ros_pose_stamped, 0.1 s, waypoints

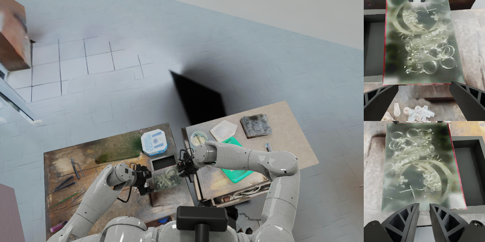R 339 54 61, -13 48 -87, 96 27 0, 13. L 286 205 58, 14 -46 -87, -96 -28 0, 79. Camera -2 55 1241, 48 1 -88, 5 -100 2
right_pose: {position: {x: 0.3387, y: 0.0537, z: 0.0611}, orientation: {x: -0.586, y: -0.769, z: -0.155, w: 0.205}}
right_gripper: {position: 0.0127}
left_pose: {position: {x: 0.2862, y: 0.2055, z: 0.0585}, orientation: {x: 0.774, y: -0.581, z: 0.200, w: 0.149}}
left_gripper: {position: 0.0793}

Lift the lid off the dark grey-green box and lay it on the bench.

right_pose: {position: {x: 0.3211, y: 0.0526, z: 0.0610}, orientation: {x: -0.580, y: -0.772, z: -0.155, w: 0.208}}
right_gripper: {position: 0.0122}
left_pose: {position: {x: 0.2704, y: 0.1968, z: 0.0605}, orientation: {x: 0.772, y: -0.581, z: 0.207, w: 0.156}}
left_gripper: {position: 0.0781}
